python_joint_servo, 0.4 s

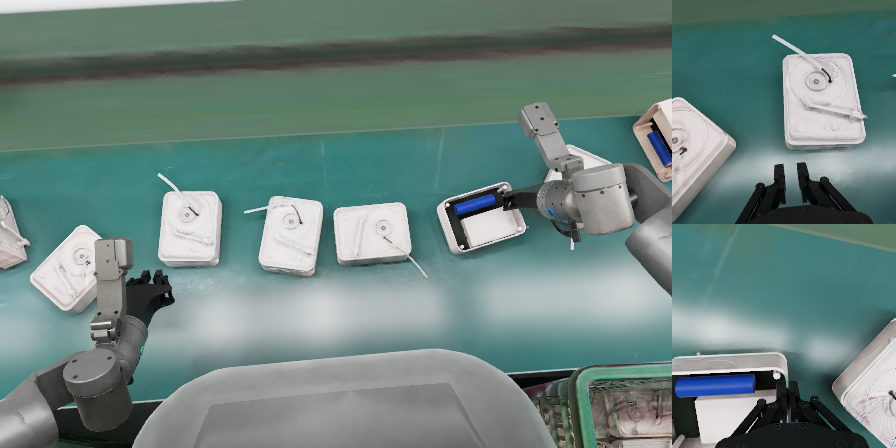R joints 19 57 -43 -95 77 51 -21, 436 -302 58, 39 10 -92, 25 -97 0, 2. L joints -4 77 63 -123 -76 -6 44, 326 294 72, 70 0 -71, 1 -100 1, 13. Camera 116 15 921, 31 -2 -95, -6 -100 0
right.servo_j([0.335, 0.997, -0.744, -1.664, 1.336, 0.889, -0.371])
right.gripper.move(0.002)
left.servo_j([-0.067, 1.339, 1.091, -2.148, -1.332, -0.110, 0.775])
left.gripper.move(0.013)

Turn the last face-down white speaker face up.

right.servo_j([0.098, 1.115, -0.700, -1.835, 1.357, 0.449, -0.494])
right.gripper.move(0.000)
left.gripper.move(0.014)
